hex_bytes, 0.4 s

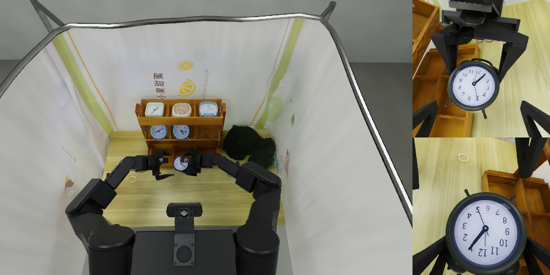R -83 1194 563, -72 66 22, 2 -29 96, 84. L -148 1155 537, 79 56 24, 11 27 -96, 99. Camera 1355, 2 85 52, 100 -3 0

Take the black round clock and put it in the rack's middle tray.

8579EF5B73519A1A3B90E8038028088047F87FC000
